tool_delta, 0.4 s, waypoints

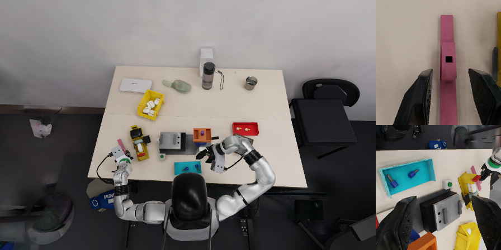R 51 829 205, -64 74 -21, -76 -64 11, 56. L -378 1017 293, -36 64 67, 87 -2 49, 36. Camera 1058, -1 91 41, 100 2 0

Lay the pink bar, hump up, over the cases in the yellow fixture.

R500500500500500500501 L502497535502501500499
